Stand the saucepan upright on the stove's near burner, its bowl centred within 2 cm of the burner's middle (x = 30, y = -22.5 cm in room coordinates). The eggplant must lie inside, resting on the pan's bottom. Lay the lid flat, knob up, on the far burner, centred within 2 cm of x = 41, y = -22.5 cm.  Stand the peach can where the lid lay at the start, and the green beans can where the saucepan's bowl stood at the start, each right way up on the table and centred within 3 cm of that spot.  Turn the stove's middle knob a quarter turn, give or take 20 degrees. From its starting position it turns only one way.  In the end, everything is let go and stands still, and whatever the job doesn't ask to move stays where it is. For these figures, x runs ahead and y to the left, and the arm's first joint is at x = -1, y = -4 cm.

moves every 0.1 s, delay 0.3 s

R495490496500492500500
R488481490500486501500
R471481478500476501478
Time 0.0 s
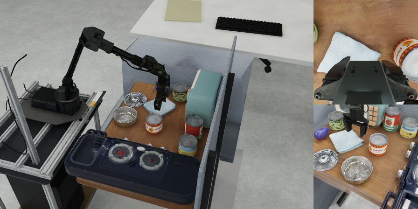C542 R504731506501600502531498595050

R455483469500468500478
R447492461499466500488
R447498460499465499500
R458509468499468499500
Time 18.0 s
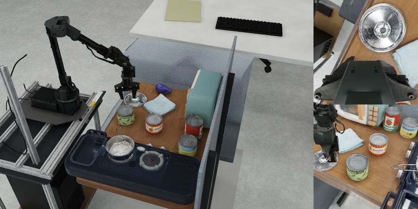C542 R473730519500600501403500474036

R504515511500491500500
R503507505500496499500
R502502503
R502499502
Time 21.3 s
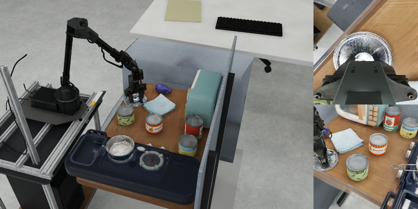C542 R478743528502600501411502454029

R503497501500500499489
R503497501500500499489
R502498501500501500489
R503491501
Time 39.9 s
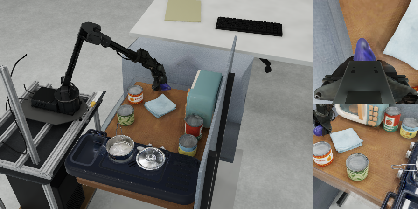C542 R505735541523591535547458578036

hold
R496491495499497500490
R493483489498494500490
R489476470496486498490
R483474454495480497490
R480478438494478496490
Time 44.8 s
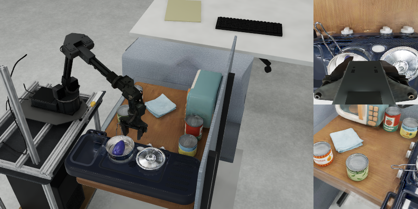C542 R485721453490599495405492532040

R508531510500498505500
R499524504
R498512500
R498504501
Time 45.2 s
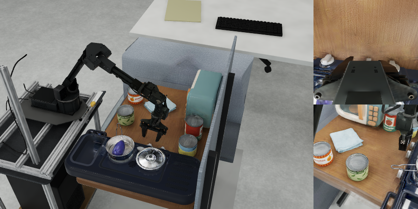C542 R495735461479597494406481528040

hold
hold
hold
hold
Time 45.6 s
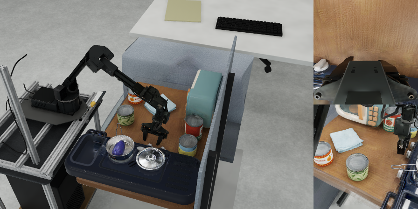C542 R495737461479598493405482527040

R497504495
R496507491
R496506489
R494505486
R495502486
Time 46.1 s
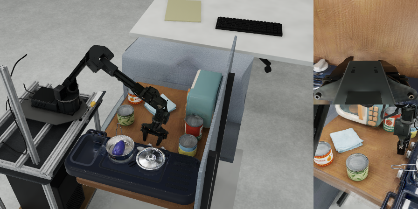C542 R495738460480598492405483527040

R497500488
R499500493500500500460
R500500496500500500460
R498499496500500500474
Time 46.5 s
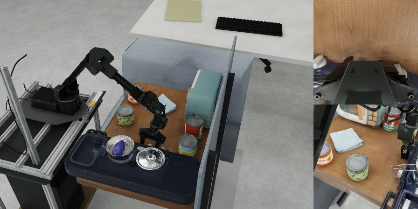C542 R493740457478597493406481528040

R498499496500500500474
R498499496500500501474
R498499497
R499499497
R499499497
R499499497
R499500498
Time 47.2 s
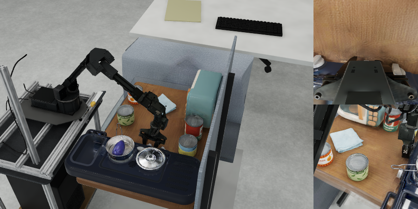C542 R494740457479598493406482528027

R499499498
R499499498
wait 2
R500499500497500491490
R500497501494501483490
R500498500492501475490
R501496499491501471490
R501495499490501469490
R498496500491501469490
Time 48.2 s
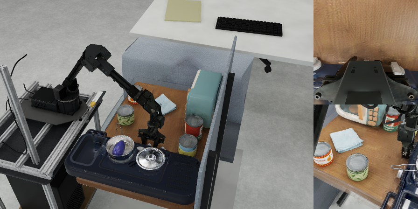C542 R494740457498599487404501528027

R498497500492500473490
R497497499493501478490
R498498500496502488490
R498499499498502497490
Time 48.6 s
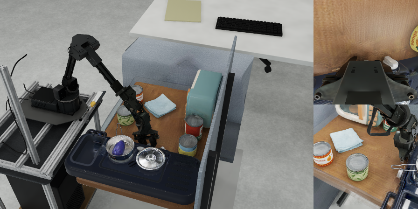C542 R494740457538589476414544525027

R500498500
R500498499
R500498499
hold
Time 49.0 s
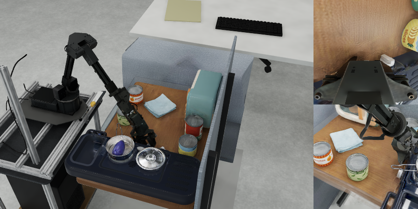C542 R494740457546585474418552524027

R500499499500501498514
R500499499500501499513
R500499500500501500511
hold
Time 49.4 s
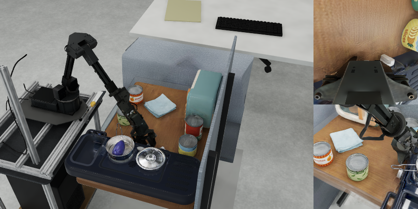C542 R494740457547584473418553523028

hold
hold
R504498508502500504500
R508496517503500508500
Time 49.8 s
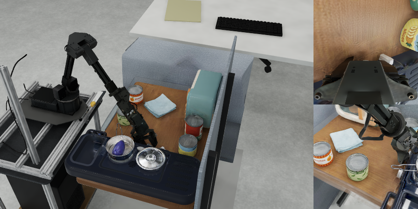C542 R494740457547584472419553523039

R507498517507498523500
R508500517512497535500
R508502512513498539500
R505508507513498540500
R501511501509497528500
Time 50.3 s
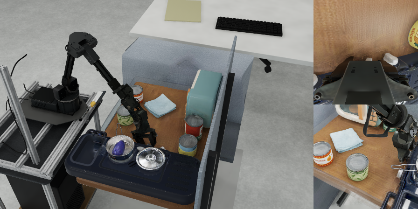C542 R493737457520596479408526530039

R499511495505498516500
R497507498503498509500
R499504498501499504500
R499502499500499502461
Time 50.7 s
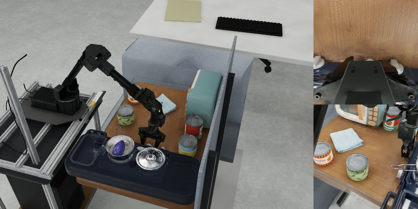C542 R493739457482598492405485529039

R499502499500499502461
R498502500499500502474
R499501500499500502474
R498501500499500502474
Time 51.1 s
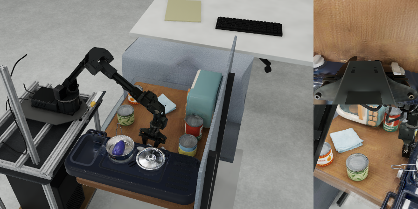C542 R494740457481598493405483528027

R499501500497500494490
R501499500494500485490
R501497500491500475490
R501496499490500471490
R502496499490500469490
R501497500490500470490
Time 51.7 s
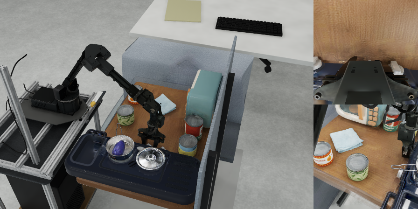C542 R494740457498599487404502528027

R500497499491500474490
R499498499492500478490
R499498499495500488490
R499499500498501497490
